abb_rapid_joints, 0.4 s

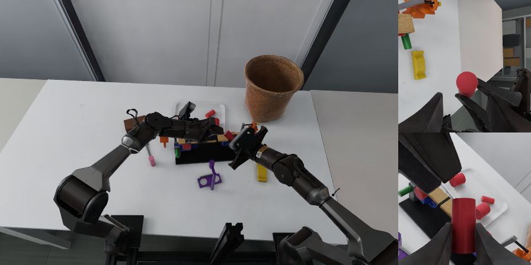R joints 38 63 -47 10 20 -31, 285 -81 271, 67 53 -52, 72 -62 31, 23. L joints -28 85 -69 -67 47 2, 294 -20 292, 24 -86 -44, -8 -47 88, 43. Camera -141 24 937, 56 2 -83, 6 -100 2
T_ROB_R: MoveAbsJ [38.4,63.0,-47.5,9.8,19.5,-31.3], vmax, fine, tool0;
T_ROB_R: g_MoveTo 22.8;
T_ROB_L: MoveAbsJ [-28.4,84.9,-68.6,-67.2,47.4,2.1], vmax, fine, tool0;
T_ROB_L: g_MoveTo 43.5;

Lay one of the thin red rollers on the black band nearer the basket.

T_ROB_R: MoveAbsJ [42.3,67.8,-49.8,-9.6,21.1,-5.0], vmax, fine, tool0;
T_ROB_R: g_MoveTo 0.0;
T_ROB_L: MoveAbsJ [-22.9,75.4,-62.1,-53.4,50.2,-1.9], vmax, fine, tool0;
T_ROB_L: g_MoveTo 44.4;
